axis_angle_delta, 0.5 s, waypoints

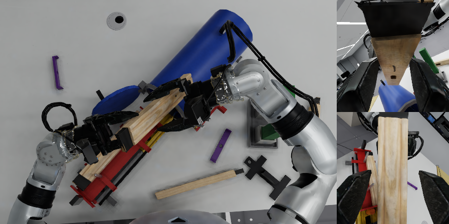R 249 29 289, -24 93 -29, 77 37 52, 58. L 229 66 290, 17 -95 27, -77 -30 -57, 35. Camera 123 12 839, 23 -1 -97, -4 -100 0

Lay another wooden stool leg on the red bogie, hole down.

right position: -0.2 0.7 -0.5; rotation: -0.93 -0.29 -0.21 0.5; gripper: 5.9
left position: 0.0 0.0 0.1; rotation: -0.98 0.03 0.21 0.2; gripper: 2.1
